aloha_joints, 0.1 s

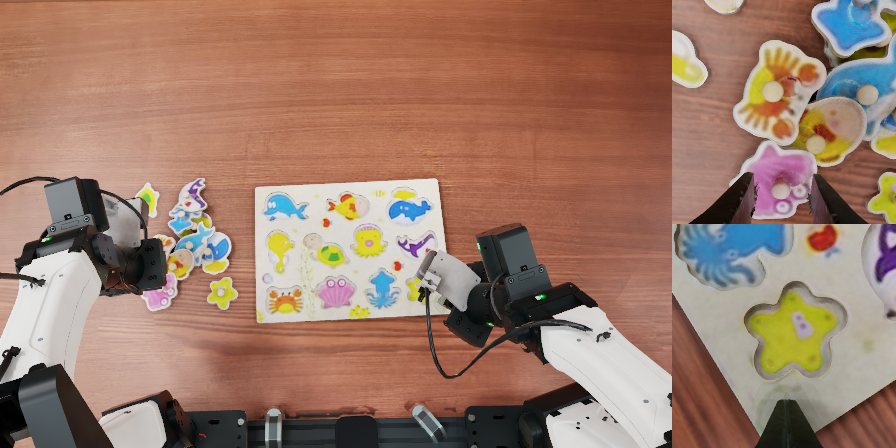R joints 18 68 20 -22 -17 -38, 184 -138 25, 22 38 -90, 86 -52 -1, 0. L joints 16 78 38 -39 7 9, 234 297 54, 22 -7 -97, 11 -99 10, 27. Camera 12 19 880, 33 0 -94, -2 -100 -1
[0.278, 1.370, 0.668, -0.682, 0.131, 0.155, 0.29, 0.321, 1.188, 0.345, -0.381, -0.301, -0.656, 0.00]

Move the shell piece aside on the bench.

[0.276, 1.364, 0.637, -0.672, 0.137, 0.154, 0.29, 0.323, 1.202, 0.315, -0.386, -0.272, -0.664, 0.00]
